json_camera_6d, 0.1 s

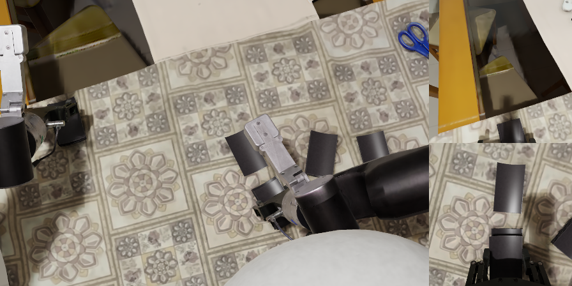R 105 95 1059, -17 1 99, 87 -47 15, 48. L -285 -58 1049, -6 -29 96, 100 -9 3, 69. Camera 1080, 0 -30 -95
{"right": {"position": [0.105, 0.095, 1.059], "rotation": [-0.466, -0.882, -0.071, 0.869, -0.471, 0.150], "gripper": 0.048}, "left": {"position": [-0.285, -0.058, 1.049], "rotation": [-0.076, -0.954, -0.292, 0.996, -0.089, 0.033], "gripper": 0.069}}

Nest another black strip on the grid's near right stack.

{"right": {"position": [0.105, 0.093, 1.063], "rotation": [-0.466, -0.882, -0.072, 0.869, -0.472, 0.149], "gripper": 0.036}, "left": {"position": [-0.285, -0.058, 1.049], "rotation": [-0.074, -0.954, -0.291, 0.996, -0.087, 0.032], "gripper": 0.069}}
